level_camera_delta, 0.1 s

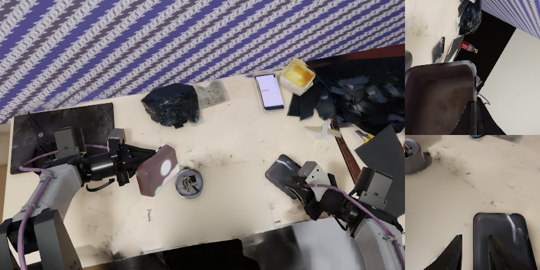R 233 775 205, -62 57 54, 66 -1 76, 22. L -124 708 259, 94 15 31, -1 -90 44, 1. Camera 875, 0 92 40, 100 0 0

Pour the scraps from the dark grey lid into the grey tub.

R500500500500500500501 L484496497528499520499
